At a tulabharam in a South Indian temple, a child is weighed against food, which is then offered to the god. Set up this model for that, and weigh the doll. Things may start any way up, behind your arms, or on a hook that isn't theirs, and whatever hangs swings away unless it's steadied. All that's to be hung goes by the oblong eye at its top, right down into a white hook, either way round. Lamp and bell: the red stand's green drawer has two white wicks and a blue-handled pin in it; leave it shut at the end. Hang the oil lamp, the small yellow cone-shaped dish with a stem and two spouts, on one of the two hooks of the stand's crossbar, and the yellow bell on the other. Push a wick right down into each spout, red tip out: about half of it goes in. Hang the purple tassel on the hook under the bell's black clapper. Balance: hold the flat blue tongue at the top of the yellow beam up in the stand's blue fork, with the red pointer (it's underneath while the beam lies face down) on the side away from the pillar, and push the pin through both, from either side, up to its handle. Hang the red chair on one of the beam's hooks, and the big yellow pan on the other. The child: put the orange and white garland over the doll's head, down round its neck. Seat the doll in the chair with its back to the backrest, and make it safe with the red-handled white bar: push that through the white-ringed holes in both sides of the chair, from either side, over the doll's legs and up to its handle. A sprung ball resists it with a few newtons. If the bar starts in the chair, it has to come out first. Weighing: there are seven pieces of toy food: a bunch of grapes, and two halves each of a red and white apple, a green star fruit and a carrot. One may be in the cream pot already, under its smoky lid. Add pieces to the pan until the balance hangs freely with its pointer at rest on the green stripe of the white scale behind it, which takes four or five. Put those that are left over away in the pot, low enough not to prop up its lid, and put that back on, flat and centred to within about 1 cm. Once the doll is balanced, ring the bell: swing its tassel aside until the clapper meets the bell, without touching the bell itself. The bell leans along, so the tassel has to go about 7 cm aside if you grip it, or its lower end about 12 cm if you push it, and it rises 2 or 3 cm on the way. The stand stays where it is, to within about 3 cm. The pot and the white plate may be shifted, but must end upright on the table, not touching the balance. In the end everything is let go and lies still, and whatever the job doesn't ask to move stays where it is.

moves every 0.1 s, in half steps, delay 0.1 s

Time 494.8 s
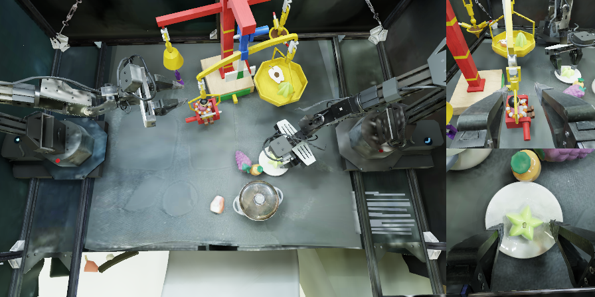C573 R546706303459587472447503585058 L478654335594524525525501403032

R491496494501496502460
R491496494501496502460
R491496494501498502460
R496496498498500501473
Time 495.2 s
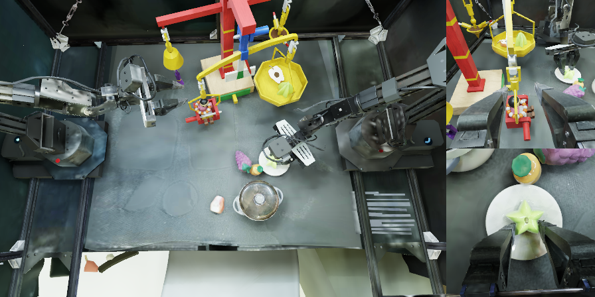C573 R545706303459587472446502584027 L478654335594524525525501403032

R497498499498500501474
R500498500500500500475
R500500500500500500475
hold
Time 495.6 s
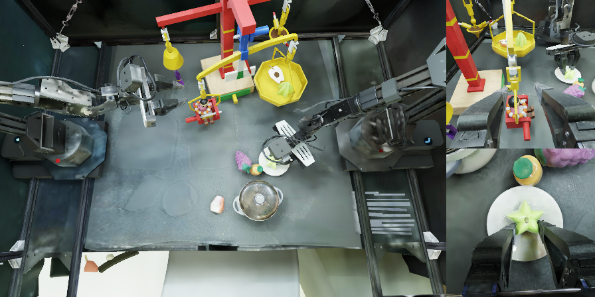C573 R545705303459587472446502584026 L478654335594524525525501403032

hold
hold
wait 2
R498484497
R497470492496498501490
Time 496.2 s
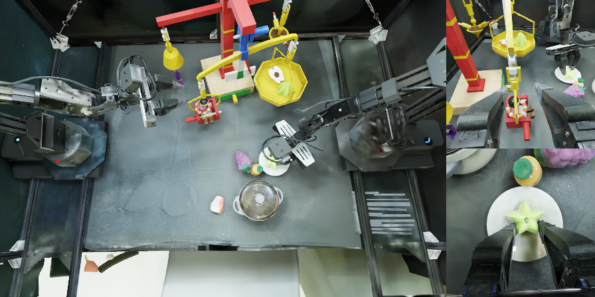C573 R545705303460587472447503585026 L478654335594524525525501403032

R495446493
R498430497496498501490
R498408501497500495490
R498394504496500491490
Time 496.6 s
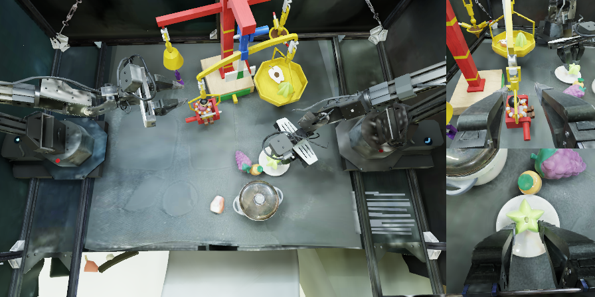C573 R544694301460586468447507585026 L478654335594524525525501403032

R505384521497506485490
R514382534499512481490
R523392559501518480490
R527402576502522482490
